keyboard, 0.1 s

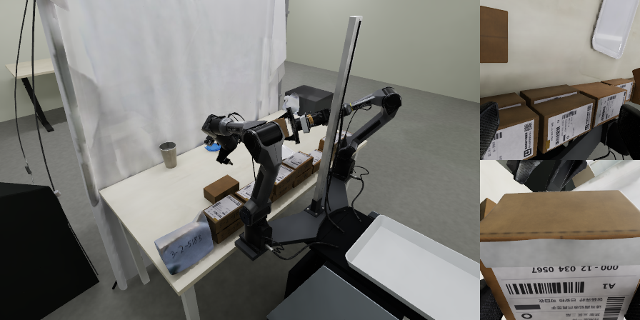R 167 534 1022, -96 22 -15, -27 -81 52, 78. L -15 575 906, 36 80 48, 53 -60 60, 98. Camera 815, 0 56 83, 100 0 0

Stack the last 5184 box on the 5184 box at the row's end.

R> d4 f11 w24 i3 e4 l4 x11 L> a5 f10 s2 k2 e8 j5
